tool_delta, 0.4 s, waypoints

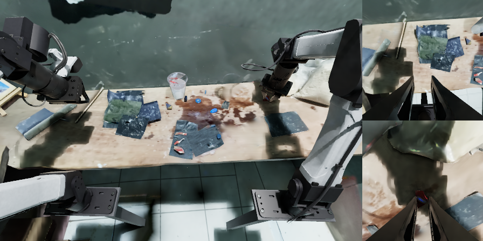R 351 529 491, 9 99 13, 83 0 -56, 25. L -320 367 349, 2 91 40, 100 -1 -3, 34. Camera 559, -3 81 58, 100 3 0

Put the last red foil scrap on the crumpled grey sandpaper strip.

R446457455503496464494 L500500500500500500501
